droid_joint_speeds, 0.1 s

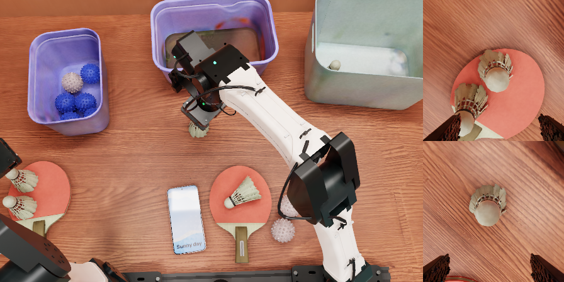R joints 38 127 117 -70 -1 -10, 378 37 130, 15 12 -98, 72 -69 2, 56. L joints 43 93 75 -60 0 0, 246 475 141, 15 14 -98, 68 -73 0, 56. Camera 20 34 893, 35 -1 -94, -3 -100 0

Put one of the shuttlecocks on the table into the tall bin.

[0.00, -0.01, -0.02, 0.01, 0.00, 0.00, 0.40, 0.00, 0.00, 0.00, 0.00, 0.00, 0.00, 0.40]
